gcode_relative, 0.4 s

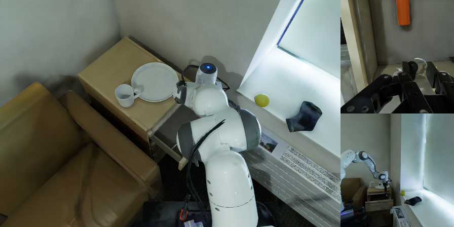R 661 49 196, 0 2 -100, 69 72 1, 30. Camera 52 188 1330, 45 1 -89, 2 -100 0

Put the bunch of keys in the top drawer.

G91 G1 X0.4 Y0.5 Z-86.6 A-0.1 B0.1 C1.9 S0.4
